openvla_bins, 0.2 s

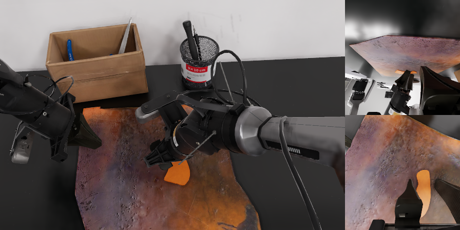R 0 72 650, -21 27 94, 85 -42 31, 51. L -154 53 619, 59 49 64, -11 -74 66, 0. Camera 575, -2 -61 -79

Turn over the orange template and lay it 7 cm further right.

129 124 123 128 128 128 130 128 128 128 128 128 128 0
